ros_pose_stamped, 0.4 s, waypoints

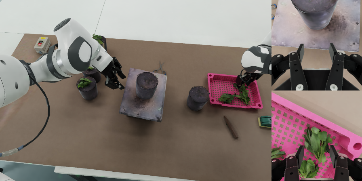R 615 -490 34, -1 0 -100, 40 -92 -1, 52. L 479 115 172, 1 -50 -87, -100 -2 0, 55. Camera -10 5 864, 54 6 -84, 9 -100 -1
right_pose: {position: {x: 0.6145, y: -0.4904, z: 0.0336}, orientation: {x: -0.979, y: -0.204, z: 0.006, w: 0.002}}
right_gripper: {position: 0.0522}
left_pose: {position: {x: 0.4789, y: 0.1147, z: 0.1721}, orientation: {x: 0.688, y: -0.678, z: 0.183, w: 0.181}}
left_gripper: {position: 0.0555}

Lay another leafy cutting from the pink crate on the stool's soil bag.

right_pose: {position: {x: 0.6140, y: -0.4844, z: 0.0178}, orientation: {x: -0.979, y: -0.203, z: 0.001, w: 0.001}}
left_pose: {position: {x: 0.4788, y: 0.1146, z: 0.1719}, orientation: {x: 0.689, y: -0.678, z: 0.183, w: 0.181}}
left_gripper: {position: 0.0560}
